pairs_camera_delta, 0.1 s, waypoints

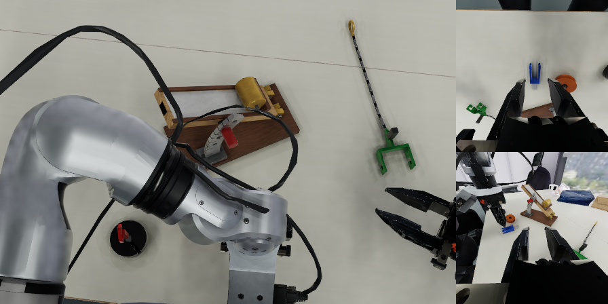R 191 61 586, -85 -40 33, 50 -81 31, 24. L 29 117 632, 2 29 96, -100 -7 4, 35. Camera 681, 0 -35 -94

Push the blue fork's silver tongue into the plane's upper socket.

R: position x=+0 y=-1 z=-1 rotation rx=+0.2 ry=+0.0 rz=+0.0 grip=+1 | L: position x=+4 y=-5 z=-2 rotation rx=+1.2 ry=+0.4 rz=+0.1 grip=-1
